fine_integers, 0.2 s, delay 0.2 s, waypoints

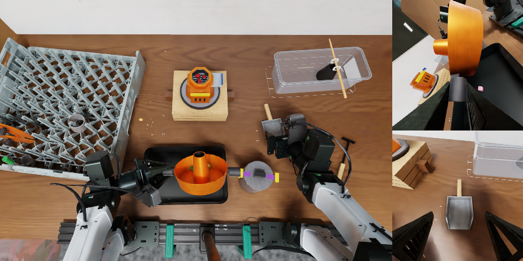R 313 -236 69, 77 16 -62, 20 -98 0, 89. L 176 117 121, 32 -93 -20, -71 -10 -70, 24. Camera 64 35 789, 33 1 -94, 1 -100 0
31277,-23589,6871,-27369,-2771,-13271,8930,17610,11684,12138,11860,-18944,17862,2441

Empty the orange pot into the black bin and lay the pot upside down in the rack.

31290,-23597,6925,-27468,-2670,-13197,8992,15695,11250,10174,10997,-18311,18300,0
